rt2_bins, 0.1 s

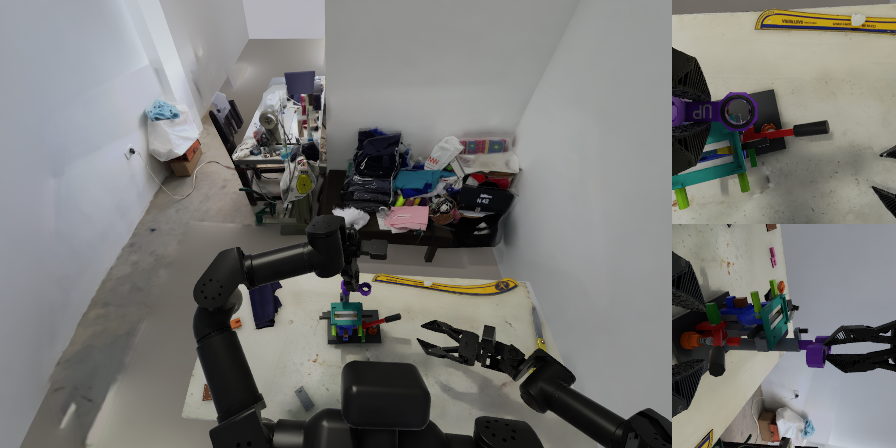R 348 -172 168, 35 89 -28, 93 -37 -1, 43. L 458 39 244, -3 -25 -97, -99 12 0, 18. Camera -62 75 1182, 63 3 -77, 7 -100 1

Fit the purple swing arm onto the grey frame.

0 128 128 128 128 128 128 138 128 128 127 128 128 128 255
